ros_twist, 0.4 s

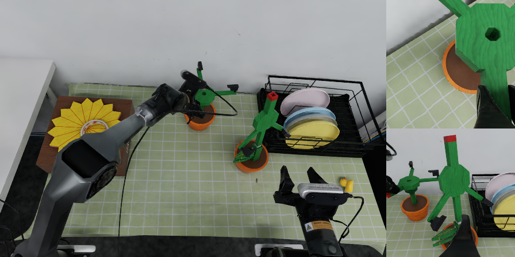R 197 -304 327, 96 -2 -27, -2 -100 -1, 58. L 471 -60 186, 44 -33 -84, -61 -79 0, 20. Camera 5 -2 893, 47 -7 -88, -1 -100 8

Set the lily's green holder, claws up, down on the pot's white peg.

right_twist: {linear: {x: 0.000, y: 0.000, z: 0.000}, angular: {x: 0.00, y: 0.00, z: 0.00}}
right_gripper: {position: 0.058}
left_twist: {linear: {x: -0.001, y: 0.003, z: -0.007}, angular: {x: -0.02, y: -0.01, z: 0.00}}
left_gripper: {position: 0.005}
